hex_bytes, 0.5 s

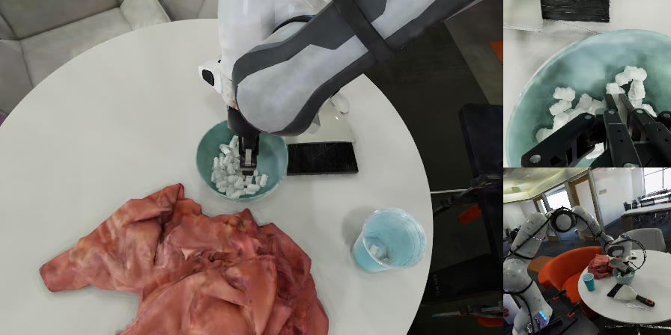R -5 567 284, -2 97 -24, -2 -24 -97, 9. Camera 606, 0 89 45, 100 0 0

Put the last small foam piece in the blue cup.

7F77EF5D9800800800FFF
